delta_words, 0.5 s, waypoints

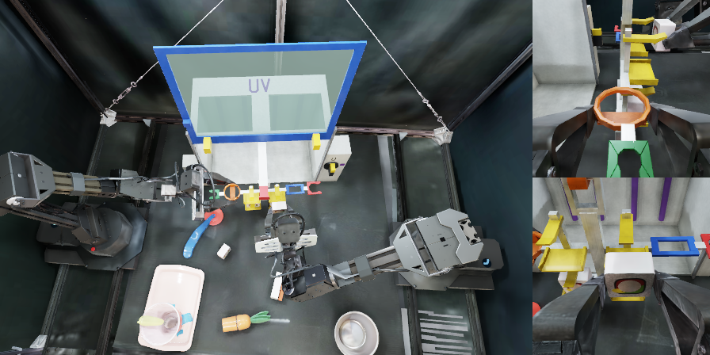R 40 816 254, -12 29 95, 99 0 13, 36. L -88 842 311, 96 27 7, 7 3 -100, 45. Camera 1000, 1 92 39, 100 -1 0

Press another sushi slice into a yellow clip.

R left 1 away 11 tipaway 0 close 36 L right 4 up 4 away 2 ccw 1 tipright 1 close 45
